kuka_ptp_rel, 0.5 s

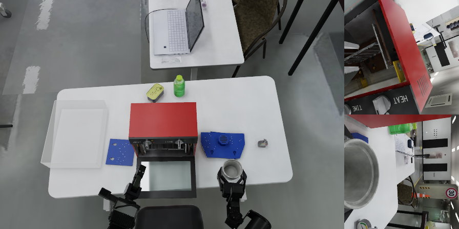R joints 15 -52 46 -106 -33 -28 -51, 376 -271 123, 98 -13 -17, -13 -99 0, 80. L joints 30 23 -20 -115 79 -9 -6, 385 118 158, 93 -37 -4, -9 -34 94, 27. Camera 49 -25 1329, 45 0 -89, -5 -100 -2

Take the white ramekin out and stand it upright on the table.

R: PTP_REL {A1 1.08, A2 -1.69, A3 -2.19, A4 6.22, A5 -5.22, A6 -6.37, A7 4.57}
R: GRIP(39.4)
L: PTP_REL {A1 -5.15, A2 -7.59, A3 -2.81, A4 6.04, A5 4.14, A6 0.24, A7 -0.88}
L: GRIP(28.2)
